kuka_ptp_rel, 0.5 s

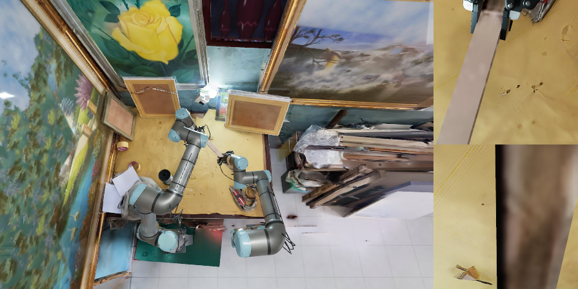R joints 92 -93 120 -145 -70 -31, 529 -61 240, 44 36 -82, -62 78 0, 31. L joints 66 -65 61 -80 -109 -75, 605 81 320, -22 -26 -94, -79 61 1, 71. Camera -1 -1 1759, 38 -2 -93, -5 -100 0

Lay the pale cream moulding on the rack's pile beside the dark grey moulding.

R: PTP_REL {A1 -0.18, A2 -4.99, A3 0.84, A4 1.91, A5 -18.03, A6 26.90}
R: GRIP(0.0)
L: PTP_REL {A1 2.76, A2 0.06, A3 -6.12, A4 6.98, A5 0.32, A6 2.89}
